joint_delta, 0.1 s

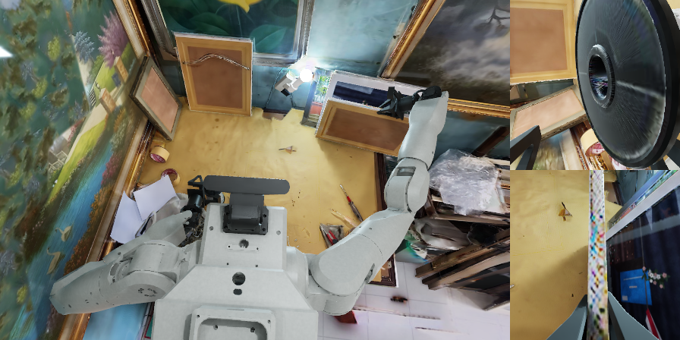R joints -62 -44 27 34 1 9 95, 756 -517 343, 25 66 -71, 97 -22 13, 15. L joints -17 54 -30 -125 -46 45 5, 444 244 137, 92 0 -38, -38 -1 -92, 89. Camera -123 -29 1325, 49 3 -87, 7 -100 1

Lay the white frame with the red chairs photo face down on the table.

R484500507496496489512485
